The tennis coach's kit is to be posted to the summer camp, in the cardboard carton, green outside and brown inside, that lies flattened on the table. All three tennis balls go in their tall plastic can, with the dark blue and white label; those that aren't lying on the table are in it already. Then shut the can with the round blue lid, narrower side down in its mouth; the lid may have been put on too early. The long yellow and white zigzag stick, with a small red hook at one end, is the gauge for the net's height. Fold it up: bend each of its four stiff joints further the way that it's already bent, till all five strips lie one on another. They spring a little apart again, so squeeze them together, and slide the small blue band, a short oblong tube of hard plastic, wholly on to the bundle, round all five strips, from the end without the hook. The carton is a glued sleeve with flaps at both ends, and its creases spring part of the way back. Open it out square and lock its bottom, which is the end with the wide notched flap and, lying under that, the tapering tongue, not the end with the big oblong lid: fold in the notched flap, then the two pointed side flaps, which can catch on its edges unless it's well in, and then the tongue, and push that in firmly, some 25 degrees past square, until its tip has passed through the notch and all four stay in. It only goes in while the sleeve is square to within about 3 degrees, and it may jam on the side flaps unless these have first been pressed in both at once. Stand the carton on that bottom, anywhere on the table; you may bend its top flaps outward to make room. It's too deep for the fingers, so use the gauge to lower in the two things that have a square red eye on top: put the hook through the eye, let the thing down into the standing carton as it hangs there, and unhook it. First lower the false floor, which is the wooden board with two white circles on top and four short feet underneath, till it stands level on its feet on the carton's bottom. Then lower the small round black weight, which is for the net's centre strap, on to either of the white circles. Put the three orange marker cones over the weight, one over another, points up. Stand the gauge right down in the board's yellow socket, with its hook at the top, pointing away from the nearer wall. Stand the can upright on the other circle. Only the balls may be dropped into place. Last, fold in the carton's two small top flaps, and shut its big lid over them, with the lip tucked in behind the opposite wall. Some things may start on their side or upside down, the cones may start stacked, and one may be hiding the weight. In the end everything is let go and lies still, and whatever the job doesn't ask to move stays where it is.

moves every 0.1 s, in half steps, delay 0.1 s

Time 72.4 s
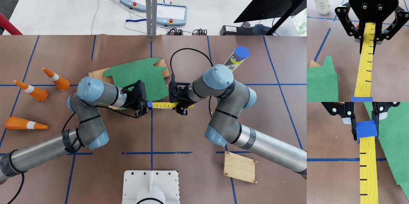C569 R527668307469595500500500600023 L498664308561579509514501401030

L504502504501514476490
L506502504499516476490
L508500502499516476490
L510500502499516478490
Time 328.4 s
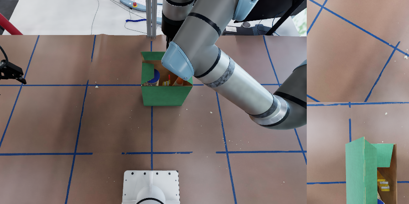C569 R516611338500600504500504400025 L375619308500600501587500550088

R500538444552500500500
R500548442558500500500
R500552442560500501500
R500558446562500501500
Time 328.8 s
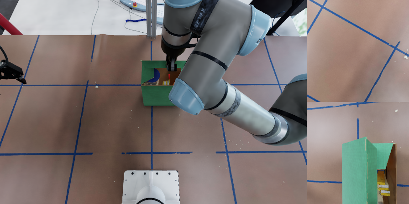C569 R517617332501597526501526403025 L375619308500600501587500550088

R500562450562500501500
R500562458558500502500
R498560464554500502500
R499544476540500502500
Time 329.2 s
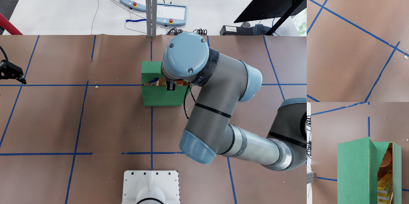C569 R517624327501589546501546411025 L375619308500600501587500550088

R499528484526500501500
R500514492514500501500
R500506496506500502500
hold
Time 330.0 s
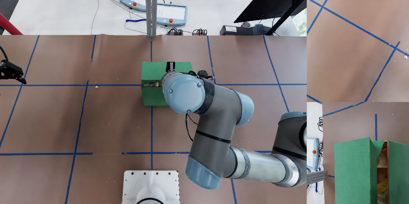C569 R516628324500581558500558419025 L375619308500600501587500550088

R500500496
R502502494
R502502490
R502502490
R502502492
R502502494
hold
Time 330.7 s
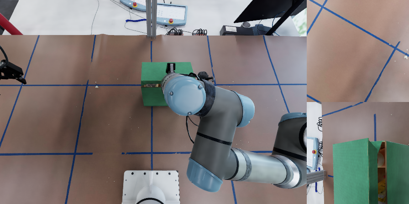C569 R517628323500581558500558419025 L375619308500600501587500550088

hold
hold
hold
hold
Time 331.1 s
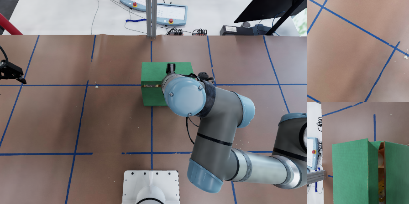C569 R517628323500581558500558419025 L375619308500600501587500550088

R500502498500498498500
R500506496
R500510496
R500512496
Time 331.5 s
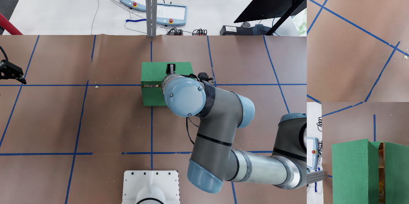C569 R517629322500581558501558419025 L375619308500600501587500550088

R500514498
R498516498
R498512498
R498510500
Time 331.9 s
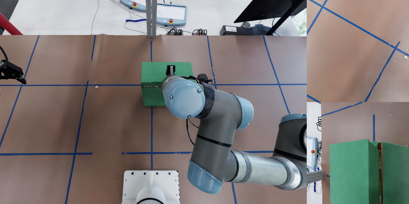C569 R517630322500581558501558419025 L375619308500600501587500550088

R498506500
hold
hold
hold
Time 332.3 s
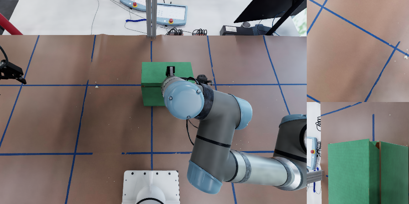C569 R517631322500581558501558419025 L375619308500600501587500550088

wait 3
R500502498
R502506496
R502506496
R502504496
R502510492500500500508
R501514488500500500508
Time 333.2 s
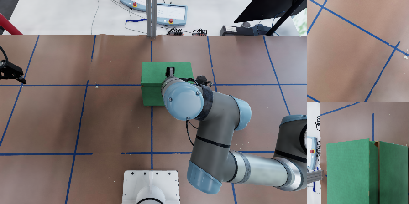C569 R517632322500581558501558419025 L375619308500600501587500550088

R502512490500500500508
R502510492500500500508
R500510494500500500514
R502516494500500500514
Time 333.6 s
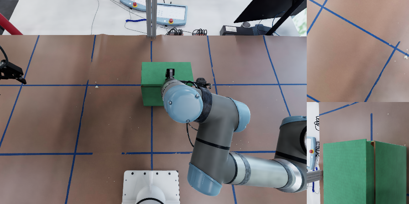C569 R517633321500581558501558419033 L375619308500600501587500550088

R502518496500500500514
R502522496500500500513
R502520498
R500518498
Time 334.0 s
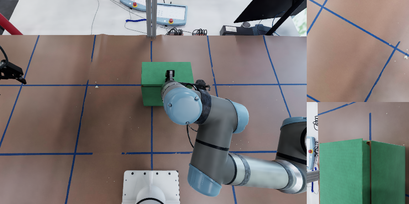C569 R517636320499581558501558419047 L375619308500600501587500550088

R502516498
R502514498
R502510498
R502508500
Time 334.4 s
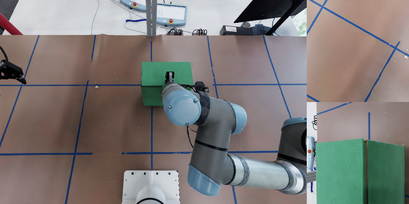C569 R517637320499581558501558419047 L375619308500600501587500550088

R502504500
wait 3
R502478500
R502456498
R511428485500500500540
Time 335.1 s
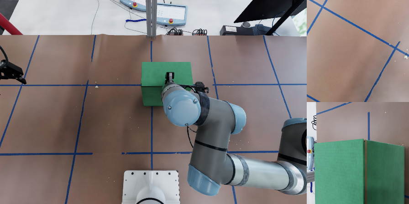C569 R517637320500581558501558419047 L375619308500600501587500550088

R519404473500500500540
R532394459500500500540
R542388446500500500540
R542400446500500500527
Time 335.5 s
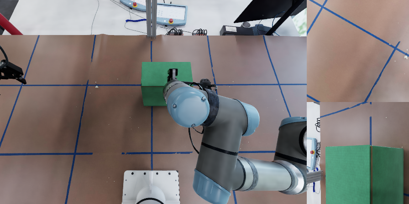C569 R519628317500581558501558419068 L375619308500600501587500550088

R538414448500500502513
R526440463
R517462477
R509478488
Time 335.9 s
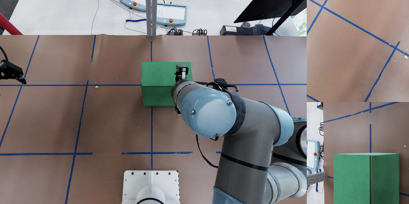C569 R524617311500581558501558419088 L375619308500600501587500550088

R504488494
R502492496
R500494498
R500496500
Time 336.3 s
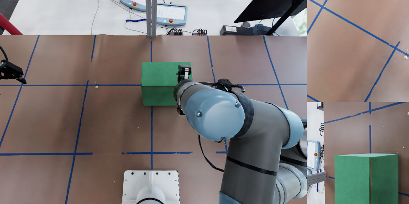C569 R524616310499581558501558419088 L375619308500600501587500550088

hold
hold
hold
hold
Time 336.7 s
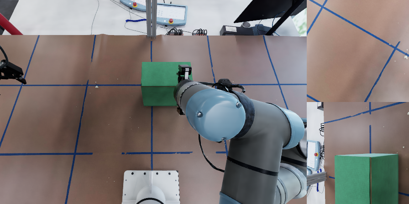C569 R524616310499581558501558419088 L375619308500600501587500550088

hold
hold
hold
hold
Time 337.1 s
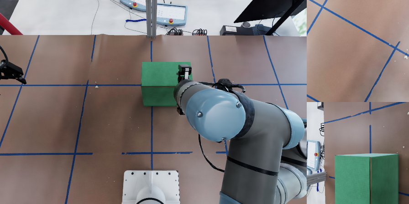C569 R524616310499581558501558419088 L375619308500600501587500550088

hold
hold
hold
hold
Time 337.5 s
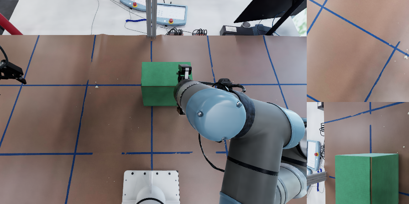C569 R524615310499581558501558419088 L375619308500600501587500550088

done
